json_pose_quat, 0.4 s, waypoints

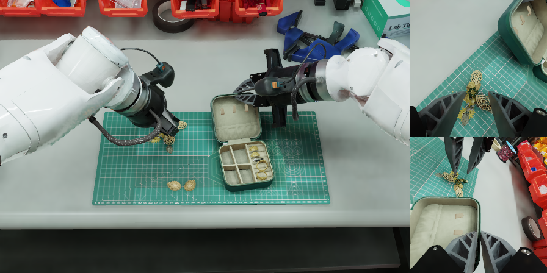R 641 -100 80, 36 72 -60, 81 8 58, 4. L 596 49 54, 30 -35 -89, -76 -65 0, 30. Camera 2 0 850, 57 -3 -82, -4 -100 0
{"right": {"position": [0.641, -0.100, 0.080], "rotation": [0.065, -0.514, -0.731, -0.444], "gripper": 0.004}, "left": {"position": [0.596, 0.049, 0.054], "rotation": [0.100, 0.880, -0.409, 0.217], "gripper": 0.030}}

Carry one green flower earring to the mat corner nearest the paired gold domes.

{"right": {"position": [0.642, -0.100, 0.080], "rotation": [0.064, -0.520, -0.731, -0.437], "gripper": 0.003}, "left": {"position": [0.601, 0.058, 0.052], "rotation": [0.102, 0.877, -0.417, 0.217]}}
